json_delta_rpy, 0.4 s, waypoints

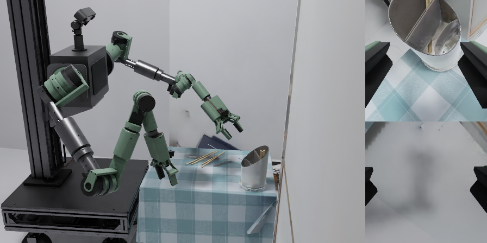R 408 -449 176, 27 1 -96, 61 -78 16, 75. L 656 -53 217, 64 -42 -65, -70 -66 -27, 59. Camera 599 -1777 901, -10 93 -34, 99 10 0

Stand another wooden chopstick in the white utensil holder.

{"right": {"position": {"x": 0.0, "y": 0.0, "z": 0.1}, "rotation": {"roll": 0.0, "pitch": -0.1, "yaw": 0.0}}, "left": {"position": {"x": -115.0, "y": 45.1, "z": -9.6}, "rotation": {"roll": 32.7, "pitch": 4.6, "yaw": -16.8}, "grip": 0.80}}
